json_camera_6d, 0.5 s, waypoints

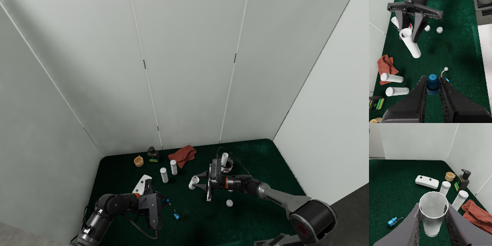R 52 268 776, -91 8 40, 16 -82 54, 31. L -75 301 648, 64 24 73, 17 88 -44, 17. Camera 975, -3 -70 -71
{"right": {"position": [0.052, 0.268, 0.776], "rotation": [-0.376, -0.559, -0.739, 0.162, -0.825, 0.542], "gripper": 0.031}, "left": {"position": [-0.075, 0.301, 0.648], "rotation": [0.749, -0.404, -0.525, 0.165, 0.882, -0.442], "gripper": 0.017}}

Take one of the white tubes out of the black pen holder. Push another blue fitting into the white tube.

{"right": {"position": [-0.005, 0.304, 0.740], "rotation": [-0.276, -0.459, -0.844, -0.057, -0.869, 0.491], "gripper": 0.000}, "left": {"position": [-0.075, 0.299, 0.646], "rotation": [0.746, -0.402, -0.531, 0.166, 0.884, -0.436], "gripper": 0.000}}
